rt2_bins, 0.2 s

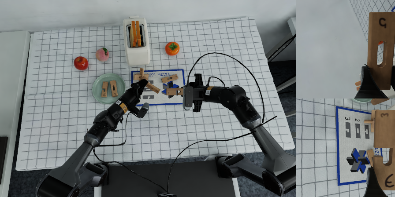R 298 -99 251, 39 49 -78, 91 -6 41, 28. L 340 67 256, 73 -62 -27, -12 28 -95, 28. Camera 42 58 974, 31 -1 -95, -6 -100 -1

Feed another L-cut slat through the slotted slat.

0 107 133 140 125 104 160 255 107 125 140 141 98 99 255
